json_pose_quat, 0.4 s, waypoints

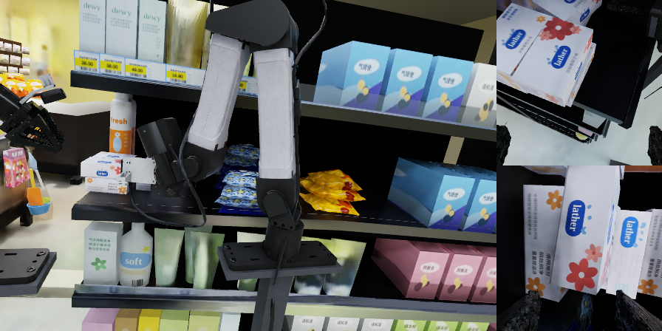R 298 -38 61, 95 1 -31, 31 2 95, 53. L 304 196 119, 14 -75 -65, -98 -20 1, 94. Camera -415 -3 282, 92 -32 -24, -29 -95 14
{"right": {"position": [0.298, -0.038, 0.061], "rotation": [0.417, 0.565, 0.578, 0.416], "gripper": 0.053}, "left": {"position": [0.304, 0.196, 0.119], "rotation": [0.270, 0.705, -0.572, 0.321], "gripper": 0.094}}

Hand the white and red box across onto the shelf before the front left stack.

{"right": {"position": [0.322, -0.029, 0.057], "rotation": [0.417, 0.566, 0.572, 0.423]}, "left": {"position": [0.304, 0.195, 0.119], "rotation": [0.270, 0.705, -0.571, 0.322]}}
